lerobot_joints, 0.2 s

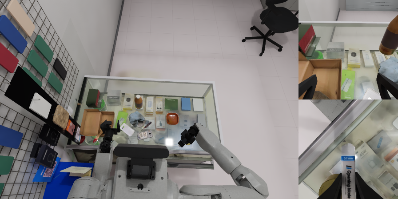R joints -7 -63 37 110 21 14 79, 356 -289 48, -22 21 -95, 69 72 0, 19. L joints -30 4 3 -126 5 26 0, 449 250 147, 93 0 -36, 1 -100 1, 89. Camera 57 -16 1336, 44 0 -90, 5 -100 2
{"right_j1.pos": -7.0, "right_j2.pos": -63.5, "right_j3.pos": 37.1, "right_j4.pos": 110.4, "right_j5.pos": 21.4, "right_j6.pos": 13.8, "right_j7.pos": 78.5, "right_grip.pos": 21, "left_j1.pos": -30.2, "left_j2.pos": 3.8, "left_j3.pos": 2.8, "left_j4.pos": -125.7, "left_j5.pos": 5.0, "left_j6.pos": 26.4, "left_j7.pos": 0.4, "left_grip.pos": 99}

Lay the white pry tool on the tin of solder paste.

{"right_j1.pos": -7.2, "right_j2.pos": -65.0, "right_j3.pos": 37.0, "right_j4.pos": 109.0, "right_j5.pos": 21.4, "right_j6.pos": 17.9, "right_j7.pos": 78.1, "right_grip.pos": 15, "left_j1.pos": -30.2, "left_j2.pos": 3.8, "left_j3.pos": 2.8, "left_j4.pos": -125.7, "left_j5.pos": 5.0, "left_j6.pos": 26.4, "left_j7.pos": 0.4, "left_grip.pos": 99}
